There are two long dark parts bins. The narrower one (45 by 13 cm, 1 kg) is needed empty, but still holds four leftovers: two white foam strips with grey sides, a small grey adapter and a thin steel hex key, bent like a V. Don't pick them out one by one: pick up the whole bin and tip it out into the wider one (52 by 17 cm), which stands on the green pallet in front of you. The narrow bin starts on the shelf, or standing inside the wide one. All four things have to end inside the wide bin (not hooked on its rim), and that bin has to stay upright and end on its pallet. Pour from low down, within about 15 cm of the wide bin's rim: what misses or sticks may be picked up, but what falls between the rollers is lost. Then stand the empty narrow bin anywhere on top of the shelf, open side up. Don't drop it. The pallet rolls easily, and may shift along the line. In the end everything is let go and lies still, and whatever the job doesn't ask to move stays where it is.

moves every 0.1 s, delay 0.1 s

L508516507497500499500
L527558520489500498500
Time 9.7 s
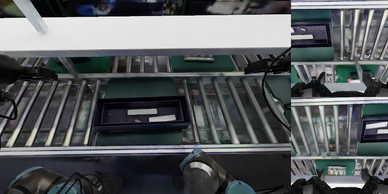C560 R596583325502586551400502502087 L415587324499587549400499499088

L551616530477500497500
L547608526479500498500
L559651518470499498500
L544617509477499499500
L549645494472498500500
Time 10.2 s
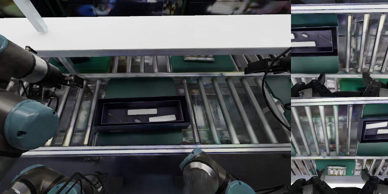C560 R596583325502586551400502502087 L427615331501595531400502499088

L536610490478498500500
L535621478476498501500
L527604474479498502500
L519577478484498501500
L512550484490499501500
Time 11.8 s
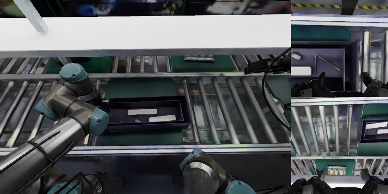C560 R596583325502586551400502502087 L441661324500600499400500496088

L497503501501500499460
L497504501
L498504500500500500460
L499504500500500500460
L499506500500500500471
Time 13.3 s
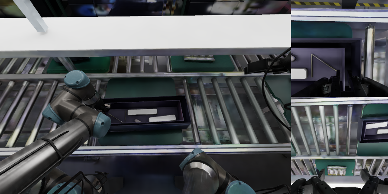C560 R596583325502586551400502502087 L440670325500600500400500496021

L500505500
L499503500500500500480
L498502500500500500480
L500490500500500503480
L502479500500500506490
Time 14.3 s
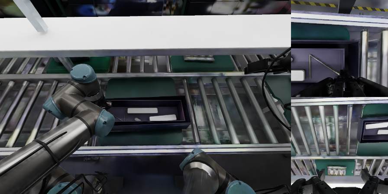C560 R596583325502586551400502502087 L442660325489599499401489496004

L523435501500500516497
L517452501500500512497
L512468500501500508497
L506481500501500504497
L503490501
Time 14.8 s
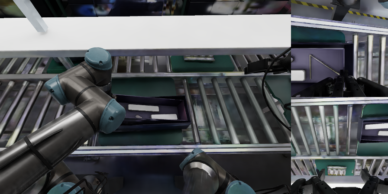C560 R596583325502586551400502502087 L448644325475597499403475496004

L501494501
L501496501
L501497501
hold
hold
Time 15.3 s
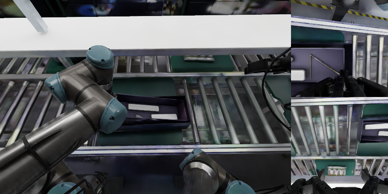C560 R596583325502586551400502502087 L448642325474596499404474496004

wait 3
R499502501500500501500
R495507504500501504500
R488515508499503509500
R479525512498505515500
R469535517496507522500
R459545520494509528500
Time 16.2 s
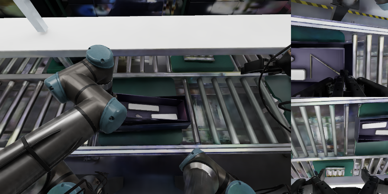C560 R593586327498586550400495504087 L449642325474597500404474496004

R449553521492512533500
R439560520488514538500
R430564518484516541500
R421567514480518544500
R414569508475520545500
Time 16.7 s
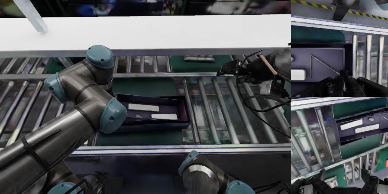C560 R578602333473586544409463518087 L448642325474597500404474496004

R408569502471521546500
R404567494466522545500
R403564487462522544500
R403560480458522542500
R405556474455521540500
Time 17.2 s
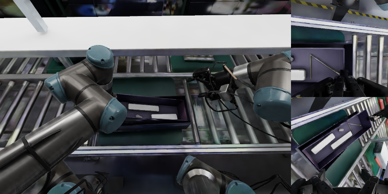C560 R548624333439575526446437555087 L448642325474596499404474496004

R408551468453520537500
R413546464452519533500
R420541462452517529500
R428536461453515525500
R436531462456513522500
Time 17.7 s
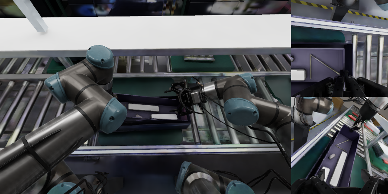C560 R523638324420559509478456587087 L448642325474596499404474496004

R445526464460511518500
R454521468465509515500
R464516473472507511500
R475511480479505508500
R484507487486503505500
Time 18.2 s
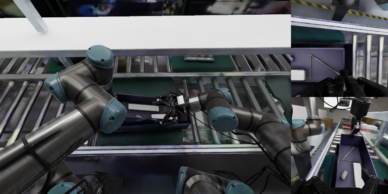C560 R508645314410544498493491599087 L448642325474596499404474496004

R491504492492502503500
R495502496496501501500
R498501498
R499501499
hold
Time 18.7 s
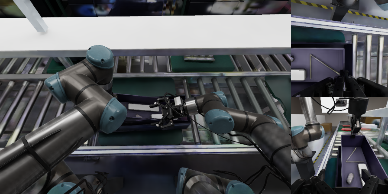C560 R505646312409541496496500600087 L448642325474596499404474496004

hold
R498506499500500500460
R497512499500501500460
R496517499499501500460
R495521499
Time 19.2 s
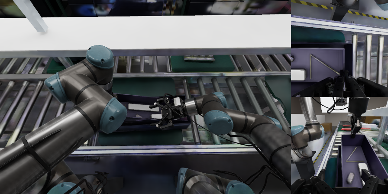C560 R504648311409542496496500600080 L448642325474596499404474496004

R496518500499501500462
R495519500500500500477
R495519500500500500487
R495521500500500500487
R495521500
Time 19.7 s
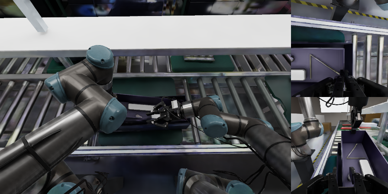C560 R503654311409542497497501600034 L448642325474596499404474496004

R496517500
R496513500
R498509500500500501466
R499505500500500501466
R499503500500500501466
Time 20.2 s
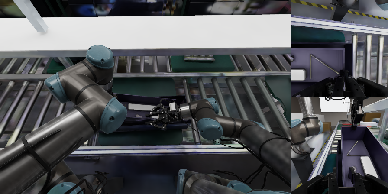C560 R502658311409541497497501600034 L448642325474596499404474496004

hold
R500501500500500500482
hold
hold
hold
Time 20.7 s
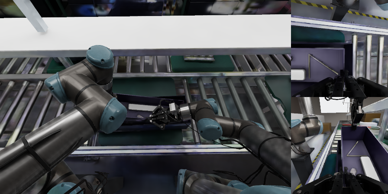C560 R501659311409541497497501600004 L448642325474596499404474496004

hold
hold
hold
hold
L500500500500500500526
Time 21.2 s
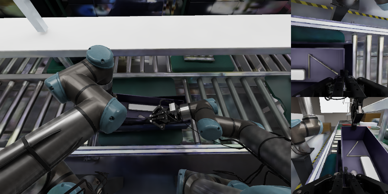C560 R501659311409541497497501600004 L448642325474596499404474496004

L500500500500500500526
L500500500500500500526
L500500500500500500526
L499501500500500500518
hold
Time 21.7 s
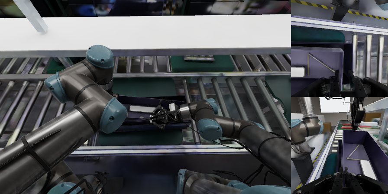C560 R501659311409541496497501600004 L449642325474597500404474496028

hold
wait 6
R499489500 L498482499
R498479500 L496465499
R495463499501500498496 L488446499504501498540
R492450498501499496496 L481434499508502496540
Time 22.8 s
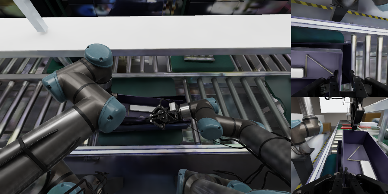C560 R501657311409541497497501600004 L448639325474596500404474496030

R486439496503499493496 L472429499514503493540
R482431494503498491496 L466427498518504491540
R477425493504498488496 L461429498522505489540
R474422492505497487496 L458431498524505488535
R474420491505497487496 L455432498526505488520
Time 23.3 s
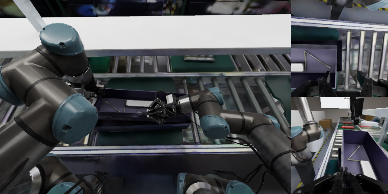C560 R497639310412548496495499600004 L439618325481597514402482496069

R474418491504498488496 L452434498526505488519
R480423492503499491496 L449435498525505489513
R485429494502499494496 L447435498523505489500
R491448495501500497496 L457449498517504492500
R495466497 L468462498512503495500
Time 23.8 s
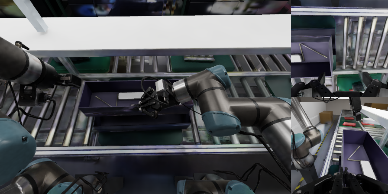C560 R491616309418557497493496600004 L425599324494592539400495498088

R497481498 L479474499507501497500
R498490498 L487482500504501498500
R499495499 L491487500
R499498499 L494490500
L495492500
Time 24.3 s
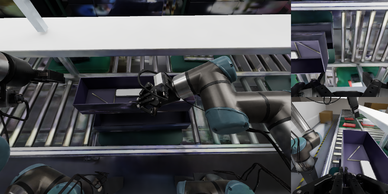C560 R490609308418558497493496600004 L418591324498588547400498499088

L496494501
L496495501
L497495501
L497495501
L498496500
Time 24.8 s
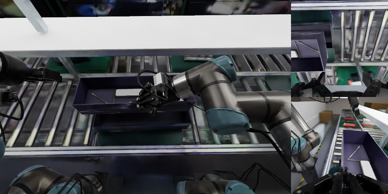C560 R489609308418558497493496600004 L417589324499588547400499500088

L498496500501500500500
L498496500
L498496500
L497495500
L497495501
L497495501
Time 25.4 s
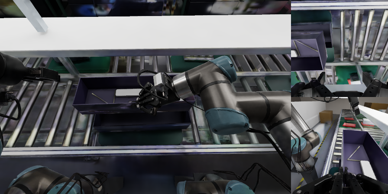C560 R489609308418558497493495600004 L416588324498588548400499499088

L497495501
L498496501
L499497501
L500498500
hold
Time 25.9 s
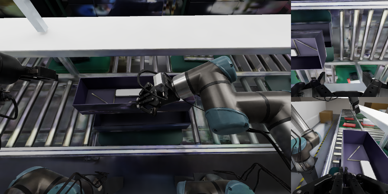C560 R489609308418558497493495600004 L415587324499588548400499499088

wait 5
R501501497495499499496
R502502494489499498496
R504503491482499497496
R505505488476500496496
R505506488472501495496
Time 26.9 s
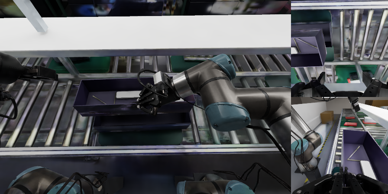C560 R490610307419558492493504600004 L415587324499588548400499500088

R505506488469502494496
R504507489468502493496
R504507490467503493496
R503507492467504492496
R503507494467504492496
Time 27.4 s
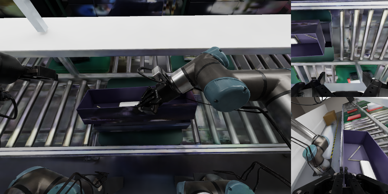C560 R491612304422558475496535594004 L415587324499588548400499500088

R503506495467505492496
R502506496468505492496
R502506498468505493496
R502506499468505493496
R502506500467506493496
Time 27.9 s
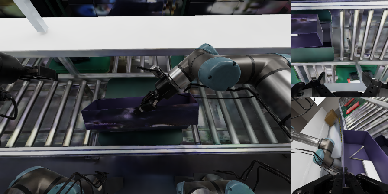C560 R492614302425553460504564577004 L415587324499588548400499500088

R502506501467506493496
R501506502467506494496
R501506503467506494496
R501506504467506495496
R501505506467506496496
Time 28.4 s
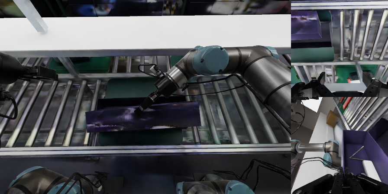C560 R492616303425542448513585550004 L415587324499588548400499500088

R501505507466505497496
R501504507466505498496
R500503508466505498496
R500503508466505499496
R500501512466505499496
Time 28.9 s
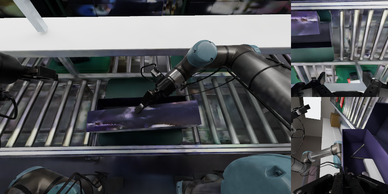C560 R493617305423523440518597514004 L415587324499588548400499500088

R500500515467505500496
R500499519470504500496
R500498521472504500496
R500498521476503499496
R499497522477503498496
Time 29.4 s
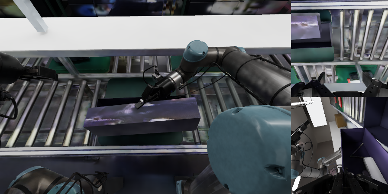C560 R492617310420506440518597485004 L415587324499588548400499500088

R498497523478503498496
R497496522479503497496
R495495521480503496496
R494494520480503495496
R493493519481503494496
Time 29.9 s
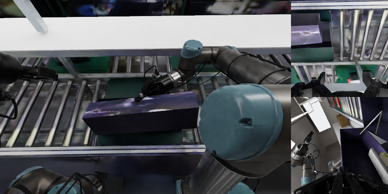C560 R491616317418494443520590462004 L415587324499588548400499500088

R494494514485502495496
R493494512486502495496
R492494510487502494496
R492494509488502494496
R492494509488502494496
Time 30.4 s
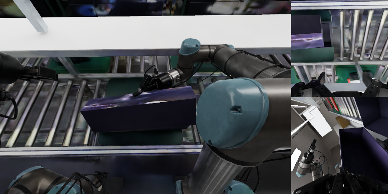C560 R489615322416491447523583449004 L415587324499588548400499500088

R493494507490502495496
R493495507490502495496
R493495506491502495496
R494496505491502495496
R494496505492502496496
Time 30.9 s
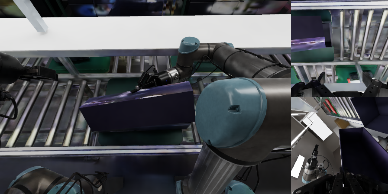C560 R487613324414490450526576440004 L415587324499588548400499500088

R495496504492501496496
R495496504493501496496
R495496503494501496496
R496496503494501497496
R497497501496501498496
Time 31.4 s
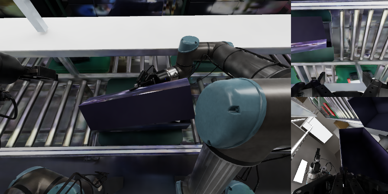C560 R486613326412491453528570435004 L415587324499588548400499500088

R497497501496500498496
R497497501496500498496
R497497501496500498496
R497497501496501498496
R497497501496501498496
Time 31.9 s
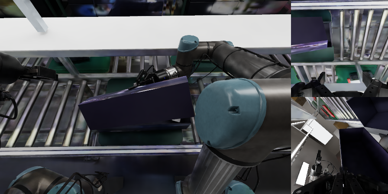C560 R485612327412491454529567432004 L415587324499588548400499500088

R497497501496501498496
R497497501496501498496
R497497501496501498496
R498497501496500498496
R498497501496500498496
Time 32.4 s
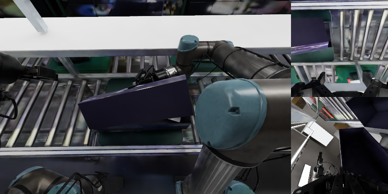C560 R484612328411491456529564429004 L415587324499588548400499500088

R498497501496500498496
R498497500497500498496
R498498499
R499498498
R499498498
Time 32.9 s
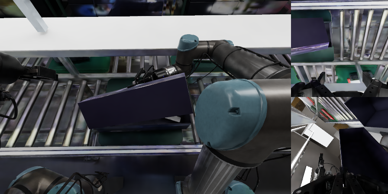C560 R483611329410491457530561427004 L415587324499588548400499500088

R500498498
R500499498
R500499498
hold
hold
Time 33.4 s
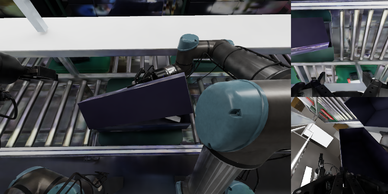C560 R483611329410492456530561426004 L415587324499588548400499500088

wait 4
R500497496506499501496
R500494492512498501496
R500490487520496502496
R500486484525495502496
R500483483529494503496
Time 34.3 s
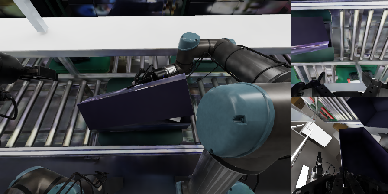C560 R483610327411494454531567432004 L415587324499588548400499500088

R500481482531493503496
R500480484532493503496
R500479485533493503496
R500478489534493503496
R501477491534493503496
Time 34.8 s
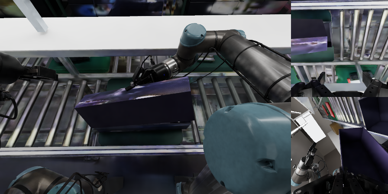C560 R483604321415507448532585458004 L415587324499588548400499500088

R501475494534493503496
R501474496534493504496
R500473499534493504496
R500472502534493504496
R500471505534493503496
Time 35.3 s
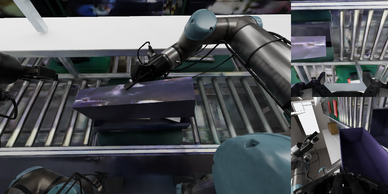C560 R484596319418524447530595496004 L415587324499588548400499500088

R500470508534493503496
R500469512534493503496
R500468514534493503496
R500466518534493503496
R500465520534493504496
